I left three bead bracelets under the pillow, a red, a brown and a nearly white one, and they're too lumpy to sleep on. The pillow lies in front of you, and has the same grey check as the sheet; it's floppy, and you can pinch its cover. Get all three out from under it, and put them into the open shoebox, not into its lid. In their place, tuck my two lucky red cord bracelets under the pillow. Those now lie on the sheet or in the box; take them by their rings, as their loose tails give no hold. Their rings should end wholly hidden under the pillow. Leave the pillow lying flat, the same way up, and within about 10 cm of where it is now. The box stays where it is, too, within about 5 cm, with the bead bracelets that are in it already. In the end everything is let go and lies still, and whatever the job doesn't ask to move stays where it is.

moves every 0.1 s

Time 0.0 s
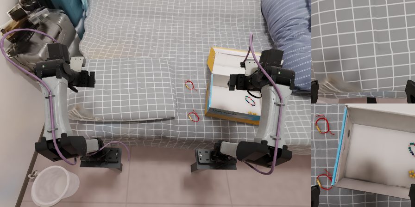C562 R600659361503587549600498497090 L420661362500589545600501499090

R490507497497498500492 L513503505499504501495
R480515493494497499492 L525505510497508501495
R471523490491496499482 L536508514496511502489
R467525487490496499486 L538510517495511502491
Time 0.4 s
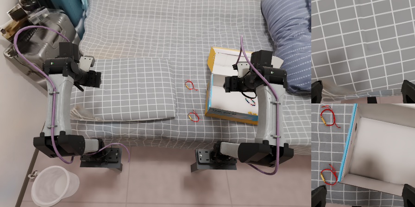C562 R593664360500590544600499503073 L429663365504591541599502487080

R469523485491498499492 L537507517496510503495
R470523484491499498484 L536504518497510503491
R470523484490499498485 L536503519498510503491
R470524484490499498492 L536503518498510503495
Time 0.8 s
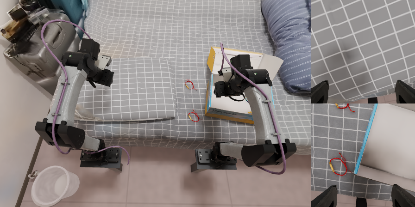C562 R581671357498594535599498510054 L443667369507594535596504472069

R480518488492500499500 L526502514498506502500
R480522489490500498483 L526502514498507502491
R478525489489499498483 L529502514498508502491
R471531487487497497491 L535504516497510502495
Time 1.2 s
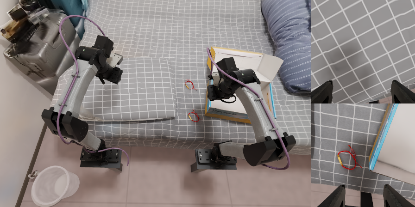C562 R572678354498597526599499514038 L453668374508594532592505462060

R479525489490499498500 L528505510497508502500
R481525491492500498495 L526506510496508502491
R480528492494500498495 L528506509495510503491
R475534491493499498500 L534505513495512503495
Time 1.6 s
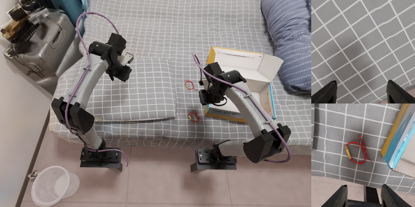C562 R565686351498599516598499518034 L463670379510596528588505453051

R482527495495500499500 L527506508495510503500
R484528497496501499500 L525509506495510503494
R484531498497500500500 L528509506496511503494
R481536495496499499500 L533508509497512502500
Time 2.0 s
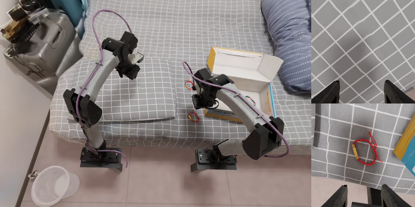C562 R560696349499599511598498520034 L473673382511596524583505444045

R483533496496499500500 L538513510497513502500
R485527498497500501500 L537515510498512501500
R487523499498500501500 L537515512499511501500
R489517498 L528511509500509500500
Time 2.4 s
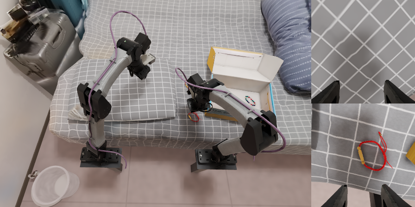C562 R556704349500600508598498521034 L485678386512597522575506434045

R492511498 L529510511501509500500
R496505498 L528510510501509499500
R498503497 L530510512502509499500
R499504496 L528511510501509499500
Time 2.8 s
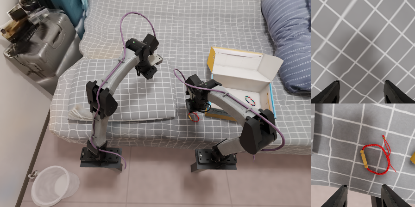C562 R555706349500600509598498521034 L493681389513597522570507429045

R499504495497500500500 L521509507500507499500
R499503495 L517506507500506499500
R499502496 L515505505500505499500
R499501497 L515505504500505499500
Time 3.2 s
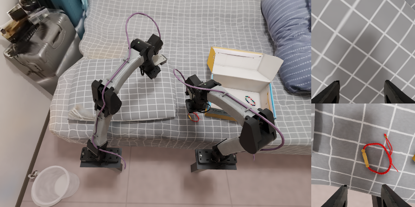C562 R555706349499600508598499521034 L498683391515596523567507426045

R500501498 L514506501499505499500
R501501498 L513506501499505499500
L513506502499505499500
L513506502499505499500
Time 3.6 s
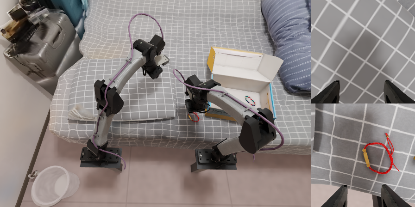C562 R554707349499600507598499521034 L501684392516596523565508424045

L512506501499504499500
L509506499498503499500
L507504499498503499500
L506503499
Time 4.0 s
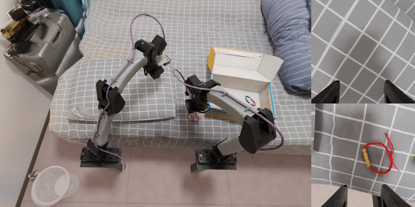C562 R554707349499600507598499521034 L502685393516596523564508423045

L505503499
L504504497
L504504498
L503504497
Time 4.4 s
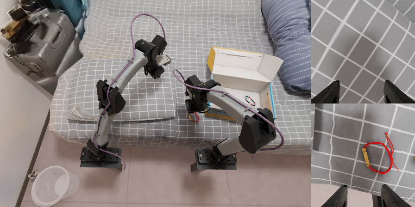C562 R555707348499600507598499521034 L503685393517596522563507422045

L502503497
L501501497
hold
hold
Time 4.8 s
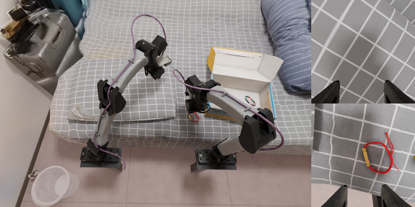C562 R555707348499600507598499521034 L503685392517596521562506422045

hold
hold
R499512502
R498524504
R497537506 L499511500497499503500
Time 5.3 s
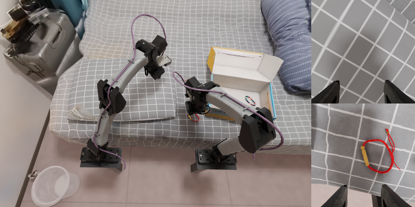C562 R555711347501600504598498521033 L503685392517596521562506422045

R494543511 L499521499492498505500
R493531513503500502500 L499522498492498506500
R492527514505500503500 L497529495491497507500
R491523514506500503500 L495529492490497507500
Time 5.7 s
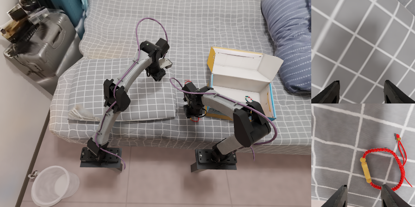C562 R555722348501600504598498521033 L504693393512598514562503421045

R493520511504499502500 L495522494493497505500
R495516510503500502500 L495523496494497504500
R495510510504500502500 L496521497496497503500
R496508508503500502500 L496520498497497502500
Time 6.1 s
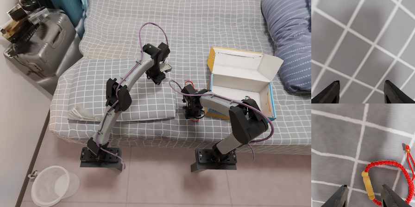C562 R555727348500600505598499521033 L503700391508599507562501421045

R496506506 L498515500499497501500
R497506506 L499509502
R497506504 L500504503502497499500
R498507504 L499505502502498499500
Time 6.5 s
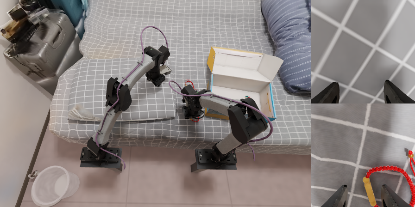C562 R554728349500600506598499521033 L503704391506600506562501422045

R498506503 L499505502502498499500
R498506504501500500486 L499507502
R498505504501499500486 L499509502
R498505504501500500483 L499509502
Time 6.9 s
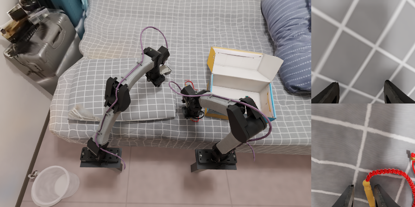C562 R554729349500600506598499521018 L503704391507599507562501422045

R499504503501500501490 L499509502
R499504503501500501485 L499509502500498501460
R499503503501500500489 L499509501500498501460
R498503502501499501495 L501509498498498500477
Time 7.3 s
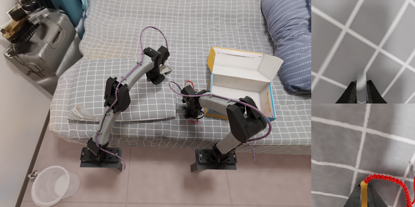C562 R554729349500600506598499521006 L503704392508599509562502422009

R498503502501499501495 L498509499499498501492
R498503503501500501495 L498508498499498501492
R498503502 L498507498499498501492
R498503502 L498506499
